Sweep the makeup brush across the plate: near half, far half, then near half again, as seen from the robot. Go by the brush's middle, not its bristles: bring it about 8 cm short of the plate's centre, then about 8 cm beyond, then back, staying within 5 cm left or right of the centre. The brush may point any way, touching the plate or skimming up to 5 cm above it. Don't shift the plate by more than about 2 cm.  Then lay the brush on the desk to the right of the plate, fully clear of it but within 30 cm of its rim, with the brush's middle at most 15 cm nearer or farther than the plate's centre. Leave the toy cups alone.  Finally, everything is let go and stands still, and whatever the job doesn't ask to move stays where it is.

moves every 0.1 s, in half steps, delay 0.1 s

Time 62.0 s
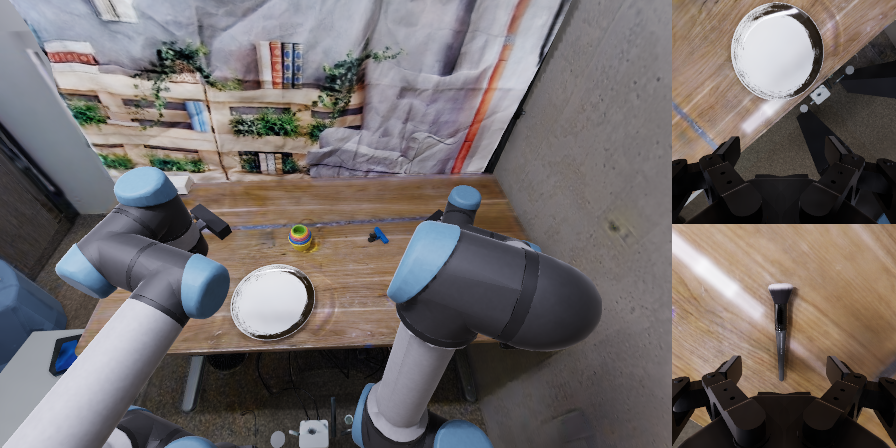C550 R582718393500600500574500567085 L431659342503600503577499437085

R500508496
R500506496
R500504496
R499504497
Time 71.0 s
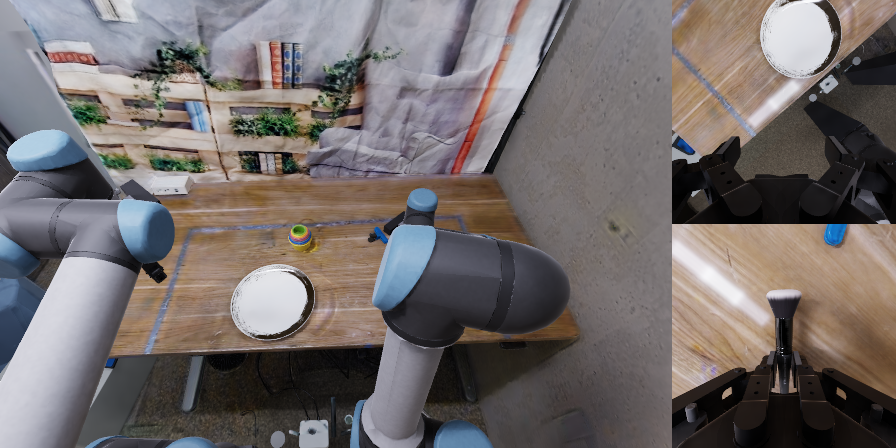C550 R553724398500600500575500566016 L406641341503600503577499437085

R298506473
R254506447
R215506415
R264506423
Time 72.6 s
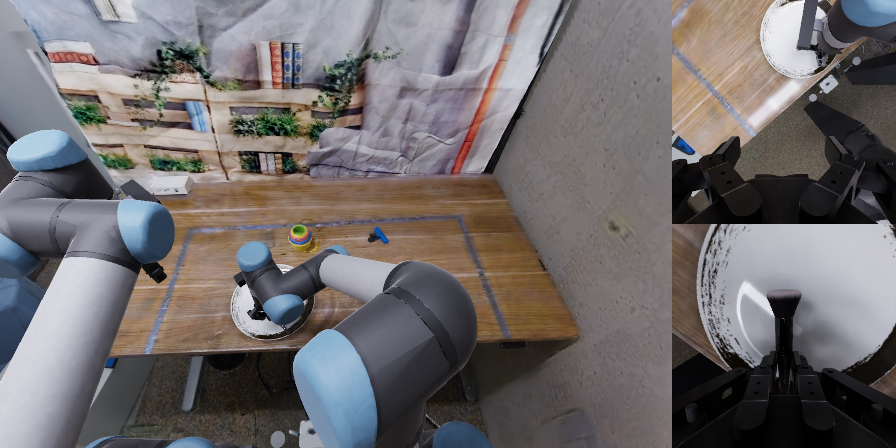C550 R454724354500600500575500566015 L406641341503600503577499437085

R489506486
R496506494
R499506497
R501504498
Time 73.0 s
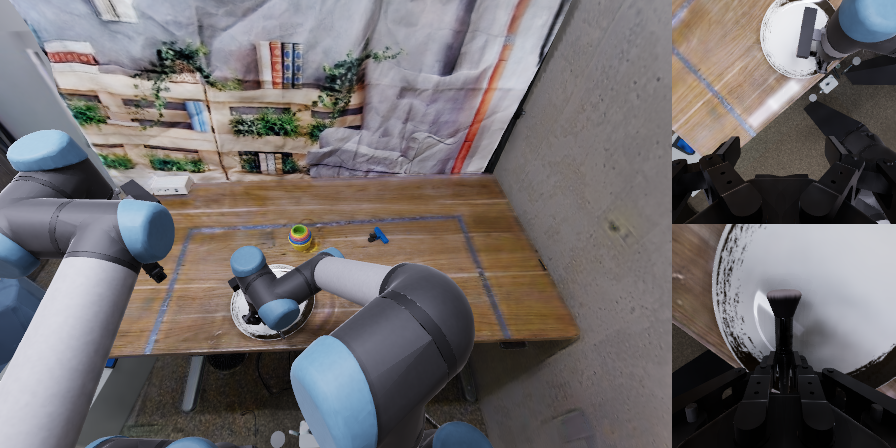C550 R451725352500600500575500566015 L406641341503600503577499437085

hold
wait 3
R497498525
R489496586
R482496660
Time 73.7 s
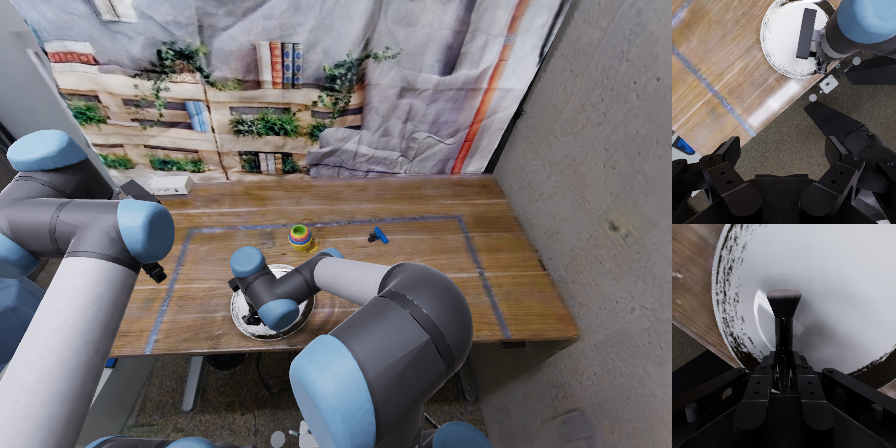C550 R451725352500600500575500567015 L406641341503600503577499437085

R483498727
R491500753
R497502703
R504502662
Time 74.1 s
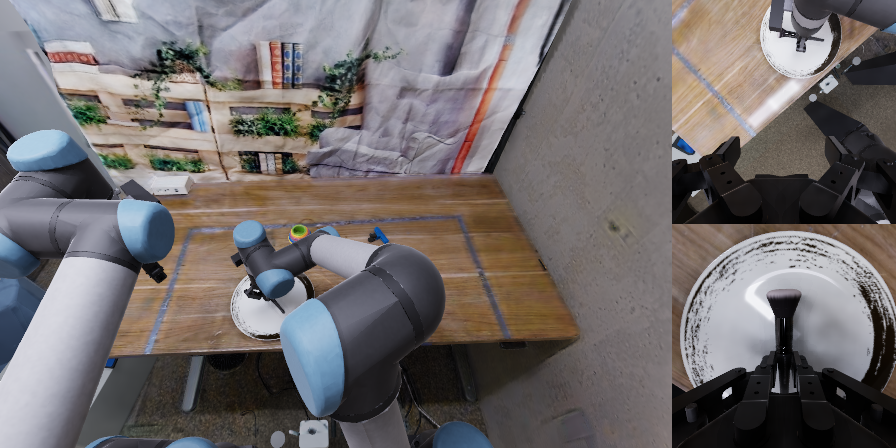C550 R449725375500600500575500567015 L406641341503600503577499437085

R506502603
R503502562
R504500533
R501500516
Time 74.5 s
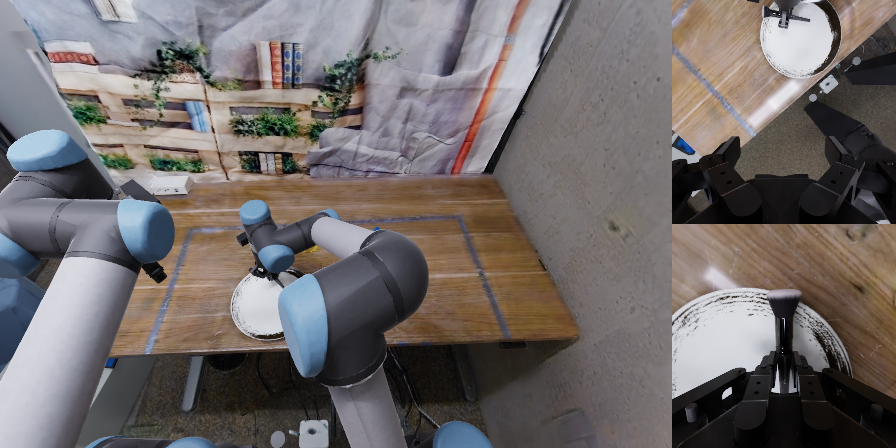C550 R449725390500600500575500567015 L406641341503600503577499437085

R501500507
R500500504
hold
hold
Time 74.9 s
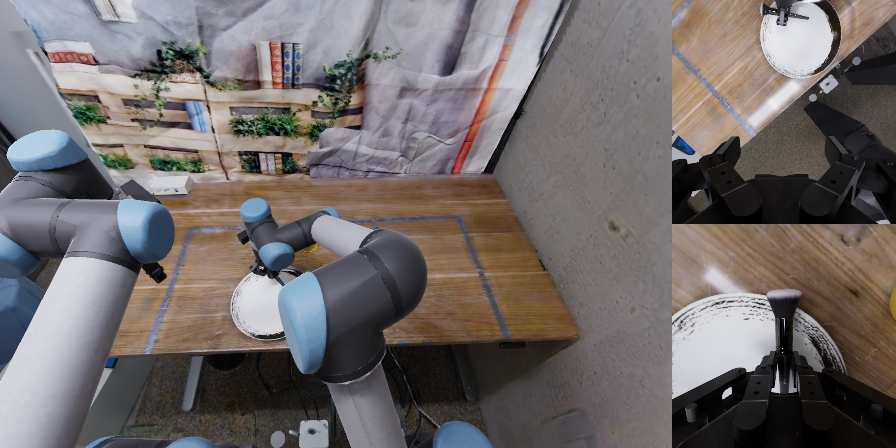C550 R449725391500600500575500567015 L406641341503600503577499437085

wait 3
R499498475
R495498418
R497496341
R503496275
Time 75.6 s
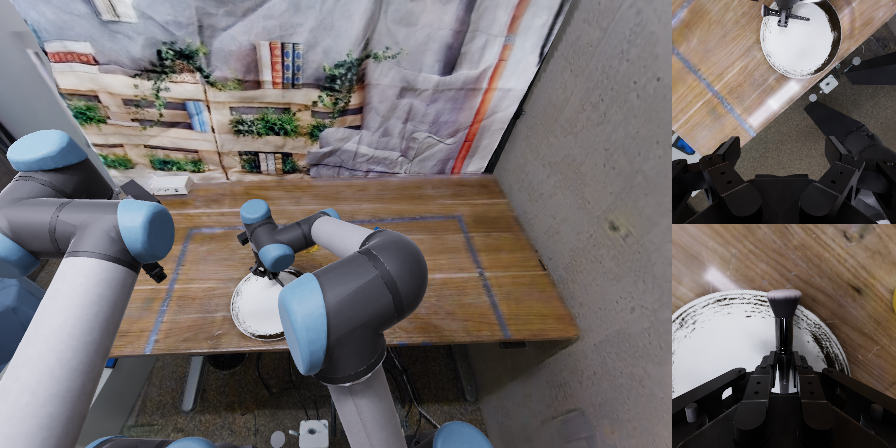C550 R449725388500600500575500566015 L406641341503600503577499437085

R513498244
R515498294
R519500333
R514500393
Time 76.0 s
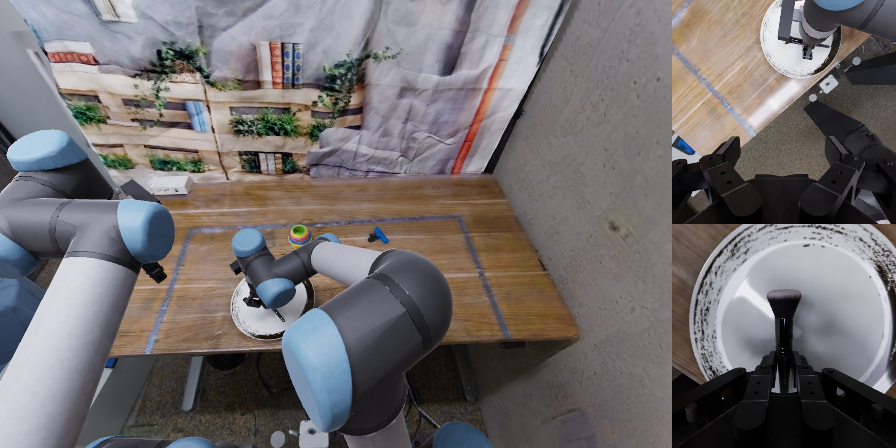C550 R450725362500600500575500566015 L406641341503600503577499437085

R509500435
R505498462
R502498481
R501498489
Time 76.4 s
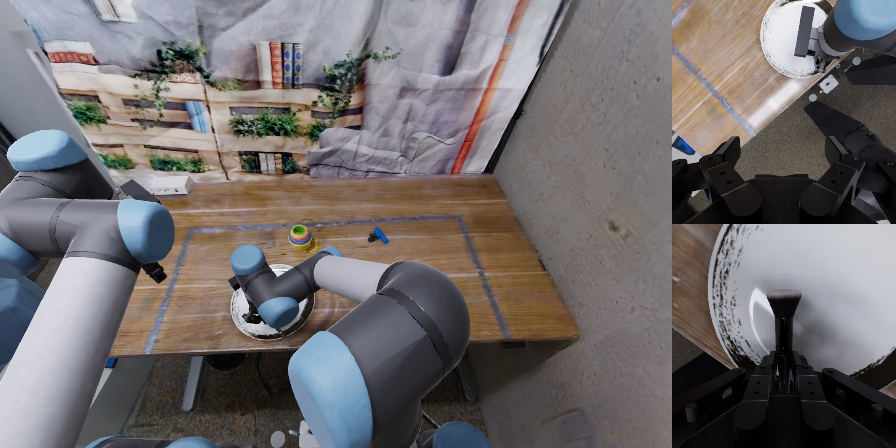C550 R451725352500600500575500566015 L406641341503600503577499437085

hold
hold
R499498506
R499500506
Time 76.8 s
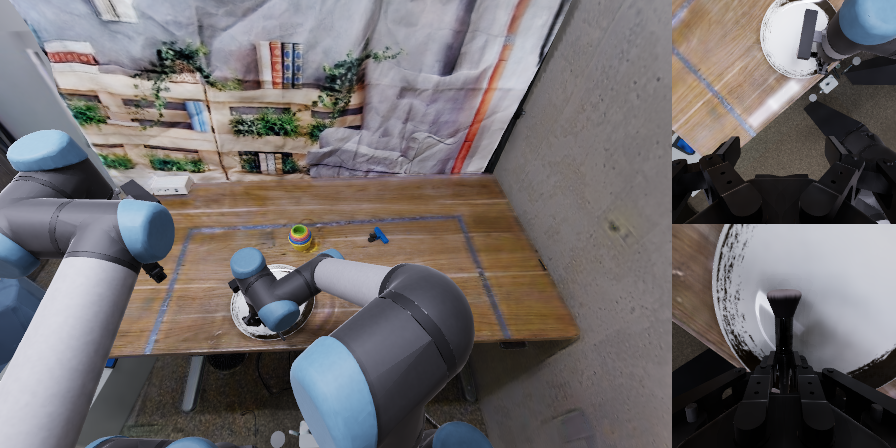C550 R452725351500600500575500567015 L406641341503600503577499437085

R499500506
R499500506
R500500504
hold
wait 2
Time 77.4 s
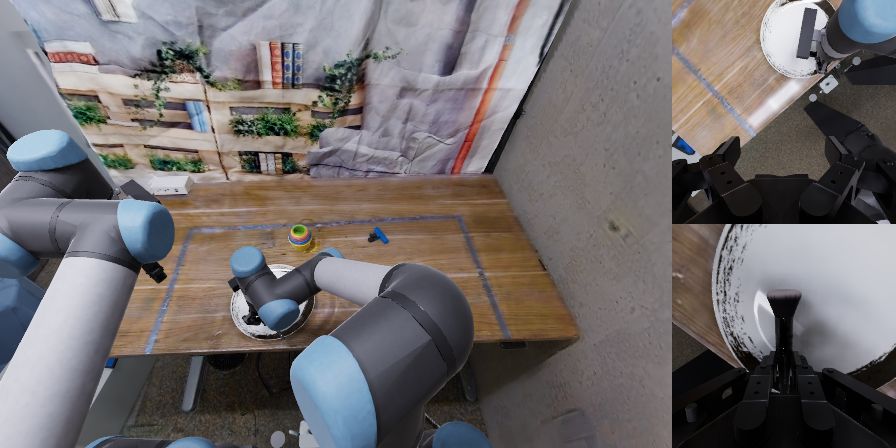C550 R451725351500600500575500567015 L406641341503600503577499437085

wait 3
R517500511
R563498535
R630498567
R701496593
R764496601
